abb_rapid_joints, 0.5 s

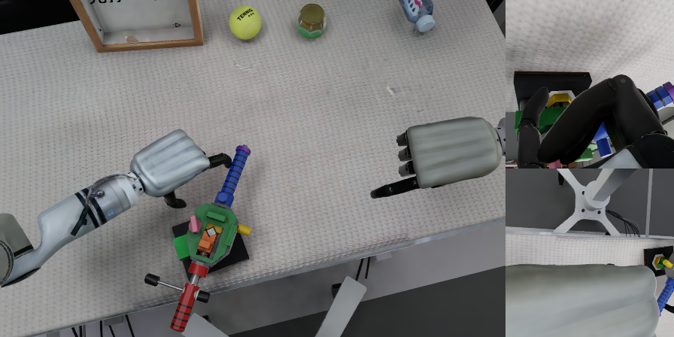R joints 42 -61 3 -66 -149 87 23, 274 -197 178, -27 24 -93, -4 96 26, 94, tips -23 73 130, -31 154 135, -29 87 77, -41 86 60, -60 81 54. L joints -65 -92 31 -58 90 77 -19, 376 94 73, -35 -41 -84, 41 -87 26, 92, tips 24 73 132, 41 152 141, 36 84 80, 49 85 63, 64 81 53. Camera 154 62 770, 31 -8 -95, -22 -98 0
T_ROB_R: MoveAbsJ [42.2,-61.3,2.8,-65.7,-148.5,87.4,23.2], vmax, fine, tool0;
T_ROB_R: g_MoveTo 93.7;
T_ROB_R: Set_thumb [-22.6,72.6,130.4];
T_ROB_R: Set_index [-31.1,154.5,134.9];
T_ROB_R: Set_middle [-28.7,87.0,77.5];
T_ROB_R: Set_ring [-40.9,86.0,60.1];
T_ROB_R: Set_little [-59.9,80.6,54.3];
T_ROB_L: MoveAbsJ [-65.4,-92.0,30.8,-57.7,89.5,77.1,-18.9], vmax, fine, tool0;
T_ROB_L: g_MoveTo 91.9;
T_ROB_L: Set_thumb [24.1,72.8,131.5];
T_ROB_L: Set_index [41.4,151.9,140.5];
T_ROB_L: Set_middle [35.5,84.2,80.4];
T_ROB_L: Set_ring [48.6,85.4,63.4];
T_ROB_L: Set_little [64.1,81.1,53.1];

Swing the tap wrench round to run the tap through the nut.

T_ROB_R: g_MoveTo 99.3;
T_ROB_R: Set_index [-31.1,154.2,134.9];
T_ROB_L: MoveAbsJ [-67.2,-93.9,31.2,-54.1,91.8,77.6,-21.9], vmax, fine, tool0;
T_ROB_L: g_MoveTo 99.2;
T_ROB_L: Set_thumb [24.0,73.7,131.1];
T_ROB_L: Set_index [41.5,151.7,140.6];
T_ROB_L: Set_little [64.2,81.1,53.2];
